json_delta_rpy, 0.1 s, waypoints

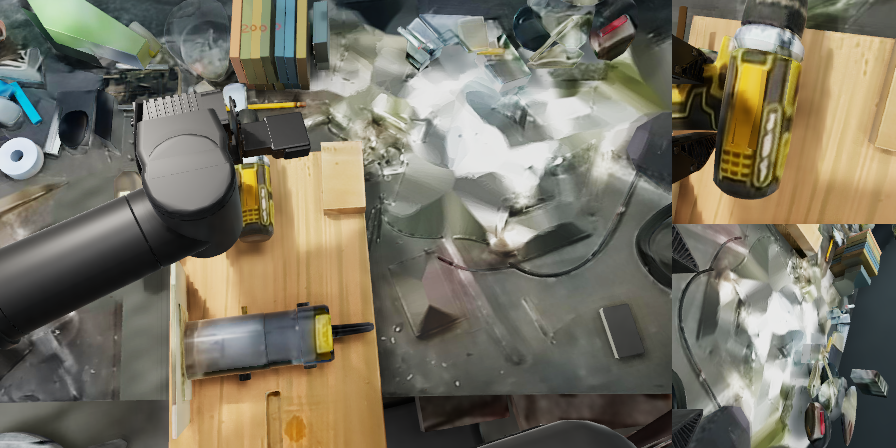R 257 -440 182, 73 31 -62, 37 -93 -2, 108. L 445 141 86, -1 9 -100, -100 -8 1, 42. Camera 168 25 824, 29 -6 -96, -20 -98 0

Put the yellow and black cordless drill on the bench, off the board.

{"left": {"position": {"x": 12.3, "y": 24.7, "z": -1.2}, "rotation": {"roll": -0.1, "pitch": -0.4, "yaw": -0.5}, "grip": 0.11}}
